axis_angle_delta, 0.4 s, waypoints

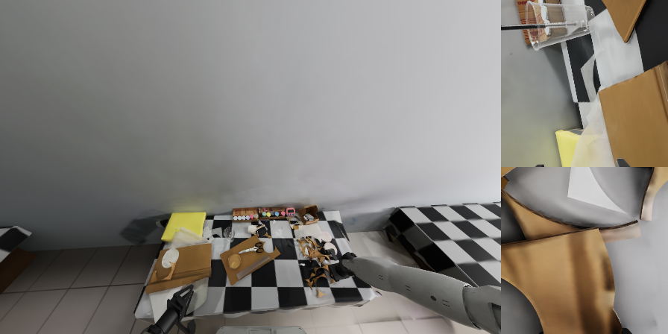R 369 -407 12, 0 2 -100, 17 -98 -2, 32. L 280 321 158, 82 -38 -43, -38 20 -90, 31. Base. Camera 156 60 973, 77 0 -64, 0 -100 0

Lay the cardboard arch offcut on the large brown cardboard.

right position: -0.9 -0.7 2.1; rotation: -0.99 -0.03 0.12 1.8; gripper: 2.6
left position: 0.6 -12.8 0.6; rotation: 0.00 0.03 -1.00 17.4; gripper: 3.2
